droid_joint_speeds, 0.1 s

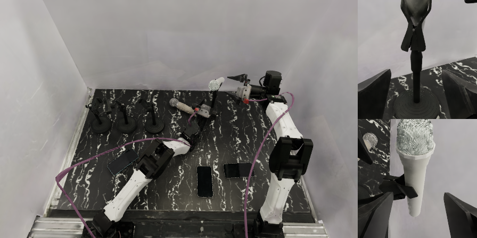R joints -5 124 110 -10 -72 -79, 573 -198 275, 35 93 -14, 54 -8 84, 68. L joints -41 158 112 70 -14 6, 566 -128 155, 82 -40 40, -44 -90 1, 67. Camera -82 36 943, 57 -1 -82, 1 -100 2

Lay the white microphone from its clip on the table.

[0.10, 0.09, 0.07, 0.09, 0.09, 0.09, 0.25, 0.02, -0.01, -0.04, 0.00, 0.12, -0.02, 0.25]
